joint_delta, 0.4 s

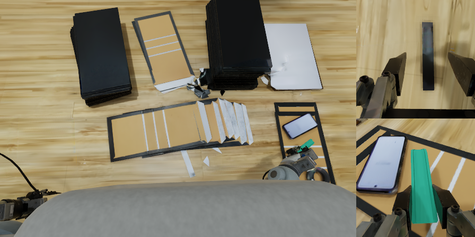R joints -99 73 39 87 49 10 36, 200 -572 81, 42 -70 -58, -86 -51 0, 26. L joints 138 -30 -49 -88 9 -26 34, 29 468 110, 5 -38 -92, -99 -13 -1, 51. Camera 96 24 946, 30 -4 -95, -4 -100 3

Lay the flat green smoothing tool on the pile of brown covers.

R539487488477524511547474 L499498502525503485496501
